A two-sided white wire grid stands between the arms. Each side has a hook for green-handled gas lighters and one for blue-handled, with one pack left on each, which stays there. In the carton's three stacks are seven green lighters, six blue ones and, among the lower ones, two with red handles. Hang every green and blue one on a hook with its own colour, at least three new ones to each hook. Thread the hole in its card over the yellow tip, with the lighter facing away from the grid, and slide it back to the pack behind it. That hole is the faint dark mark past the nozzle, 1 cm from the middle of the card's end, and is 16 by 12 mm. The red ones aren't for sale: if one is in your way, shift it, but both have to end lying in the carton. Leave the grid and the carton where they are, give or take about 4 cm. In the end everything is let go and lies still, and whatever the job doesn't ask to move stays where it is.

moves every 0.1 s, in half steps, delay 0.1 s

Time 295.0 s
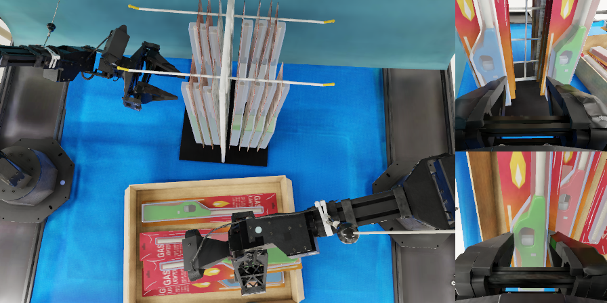C574 R511705249501598479487521597035 L476690340595520474474498403050

R527466563474500516490 L493510445501518523500
R535470564473498517490 L491510445502518527500
R536472561474498519490 L491510445503516526500
R540476563475502521490 L490510441503516526500
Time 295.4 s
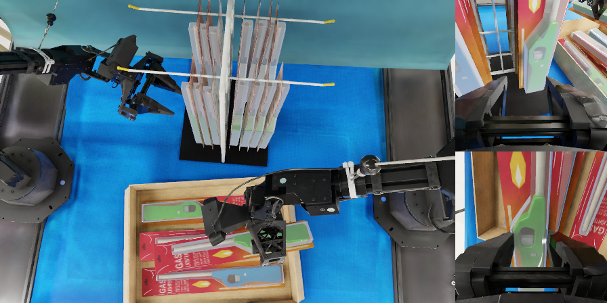C574 R517702259494593463481535592036 L475691331587533464464494407050

R543476561474502522490 L489512437505518527500
R542480556477502522490 L490510441505516525500
R546484555476506525490 L488512439505516527500
R552486553475506526490 L487514435506516532500
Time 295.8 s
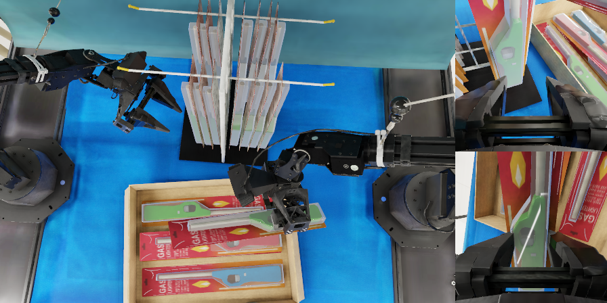C574 R525699269483585450475545586036 L473692320577547457456490411050

R542488543480506522490 L489512444505514527500
R546490542479508525490 L490512438506514529500
R555492540478506529490 L489512434507514533500
R540492532482508523490 L495508450506510523500
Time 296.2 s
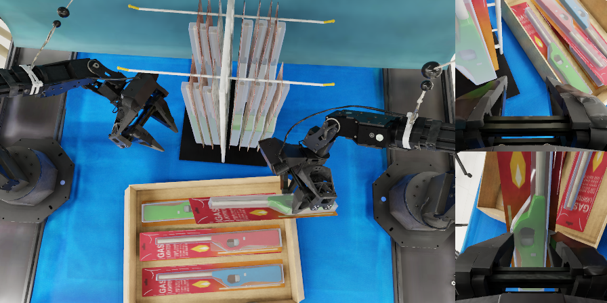C574 R533697277470575441469550581036 L470694308563561452451483414050

R538492530482510525490 L500506450509508526500
R549492524480508532490 L505506446510506534500
R556492529480512538490 L511504436511506538500
R553492529481516539490 L516502435512504539500
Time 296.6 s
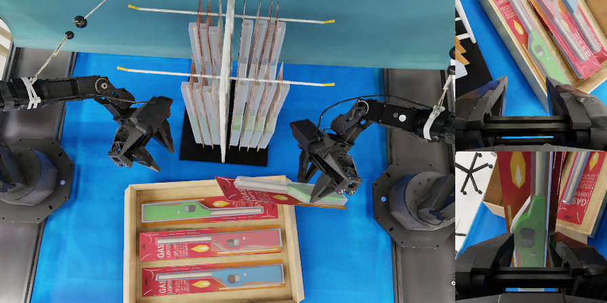C574 R543696283452560436461551577036 L469696295543576452453473416050

R546494524484518540490 L525500445515496537500
R541492521484520540490 L530500454518492537500
R538494520485524538490 L535506460520488536500
R534496519485528536490 L537504464523486533500
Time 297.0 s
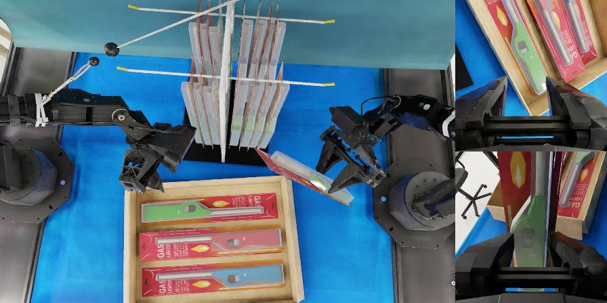C574 R550695287436545438457546578036 L471696286527587459463470412050

R529500520486532533490 L538508468524484529500
R525502524487534532490 L535510470527482527500
R519498526490536529490 L533514475528480524500
R513496528495538528490 L531514474529480520500
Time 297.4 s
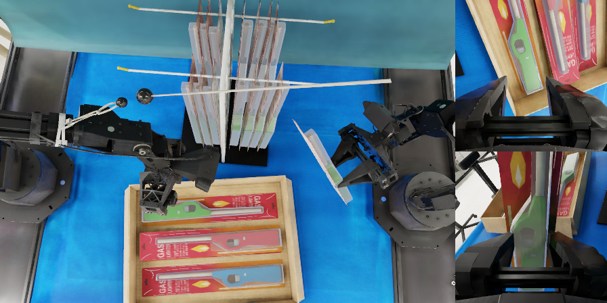C574 R555696291418528450463541584036 L476698280512596474481477405050

R507492533499536527490 L526522481531478518500
R502488540502536527490 L524526482530478517500
R497482547508534525490 L523546486527480511500
R497480552514534523490 L518564490525482508500
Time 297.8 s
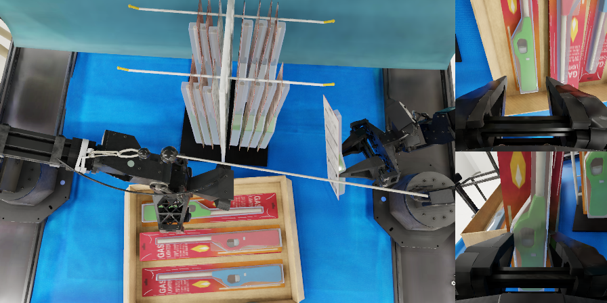C574 R556694300405516473478530593036 L478704277501600494500494400050

R494476555517532520490 L517548496515490503500
R492476556518530519490 L517522499507498499500
R491474555520526517490 L517506502
R491474549520522515490 L517502502
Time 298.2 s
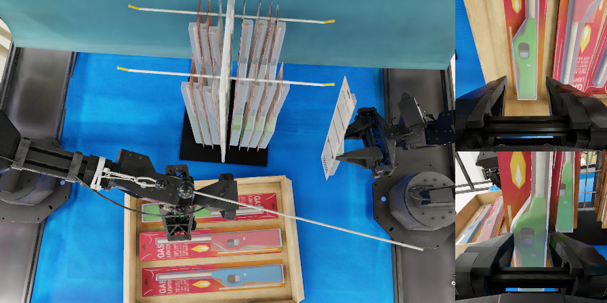C574 R555691309401510489491517598036 L478710276498600500504500400050

R496480532512514511490 L516502500
R492482528512510508490 L516502500
R491482526514508507490 L513500500
R489484525514508507490 L507500499
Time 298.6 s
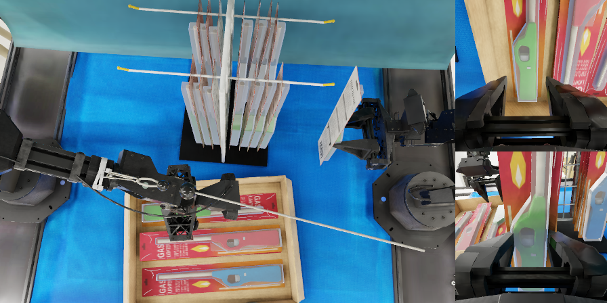C574 R554688315400506499500508600036 L479710276499600500504500400050

R493488519509506505490 L504500499
R490494513504502502490
R489500512504500499490
R485502510503500497490
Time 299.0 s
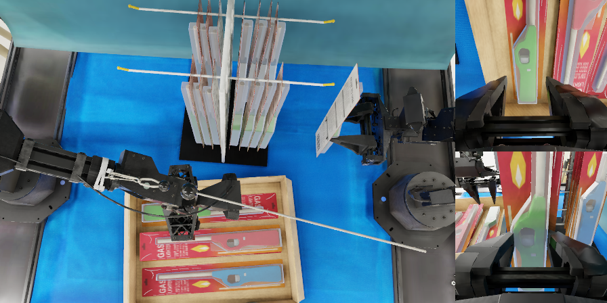C574 R553687317400505502503503600036 L480710276499600500504500400050

R485504510502500496490
R485502510502500496490
R489500509
R495498507
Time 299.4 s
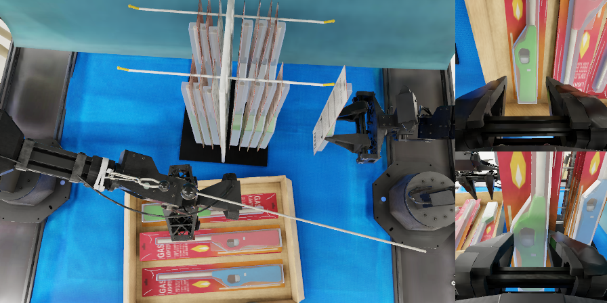C574 R551688318400509502502501600036 L480710276499600500504501400050

R498496507
R499496506
R498496504
R498496504
R498496504
hold
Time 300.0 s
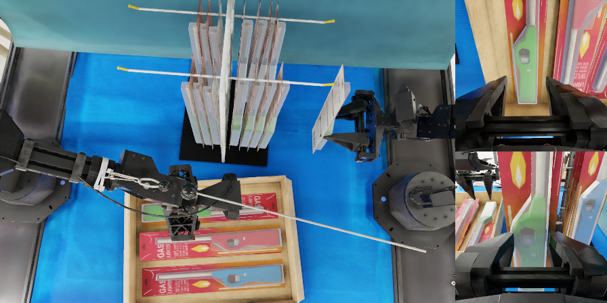C574 R550688319400509503503500600036 L480710276499600500504500400050

hold
hold
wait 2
R497502500500498497490 L498524501
R494504499 L498546501
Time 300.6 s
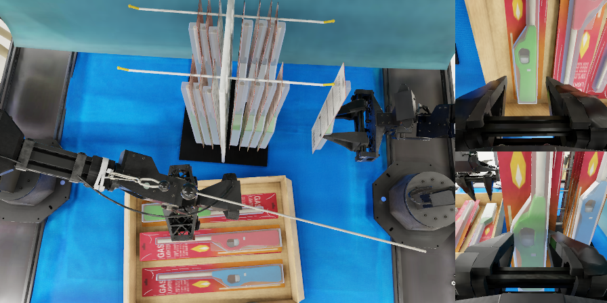C574 R550688319400508502502501600036 L481711276500600500504500400050

R493506501502498496490 L494564502
R491506502 L488570502
R494506502502500496490 L488552502
R496506501 L488544502
